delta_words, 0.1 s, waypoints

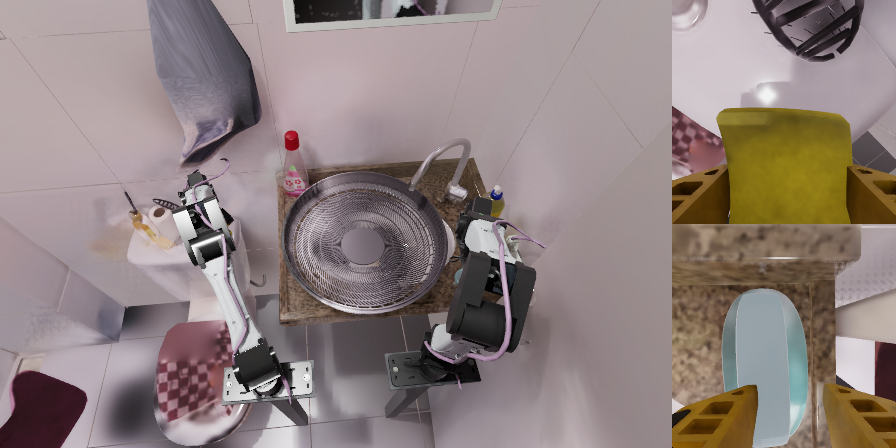R 350 860 396, 39 92 -4, 8 -8 -99, 39. L -403 1020 628, -15 98 11, 64 1 77, 61. Camera 930, -1 84 54, 100 1 0

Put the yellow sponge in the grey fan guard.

R right 1 away 7 tipaway 2 open 20 L right 0 tipaway 0 close 6
